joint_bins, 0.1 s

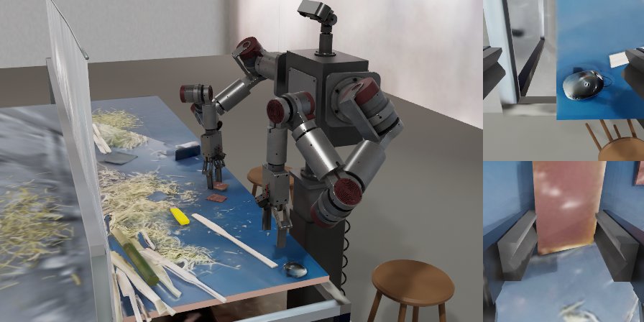R joints 141 -74 -112 -99 51 132 -71, 263 -240 17, -4 6 -100, 77 63 0, 42. L joints 35 48 -66 -113 -80 130 -68, 320 461 139, 0 -3 -100, 0 -100 3, 82. Camera 851 1678 841, -32 -88 -34, -94 34 0

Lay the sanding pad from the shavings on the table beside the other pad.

127 128 127 128 128 126 127 92 128 128 128 128 128 128 128 254
